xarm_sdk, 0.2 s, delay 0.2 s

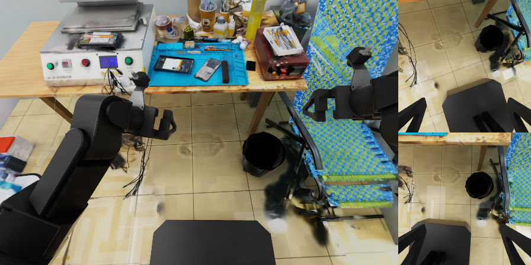R 493 -272 206, 47 10 -88, 7 -99 -8, 99. L 476 153 171, 39 -31 -87, -28 -94 20, 99. Base. Camera 221 24 561, 51 4 -86, 1 -100 -4
right.set_servo_cartesian([492.8, -271.6, 206.3, -174.7, -28.1, 1.5])
right.set_gripper_position(844)
left.set_servo_cartesian([476.1, 153.1, 171.2, 166.8, -26.6, -10.8])
left.set_gripper_position(841)
base.move(0.0, 0.0, 0.0)

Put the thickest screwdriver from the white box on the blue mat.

right.set_servo_cartesian([492.7, -271.6, 206.3, -174.7, -28.1, 1.5])
right.set_gripper_position(842)
left.set_servo_cartesian([476.1, 153.0, 171.2, 166.8, -26.6, -10.8])
base.move(19.9, 0.1, 0.0)
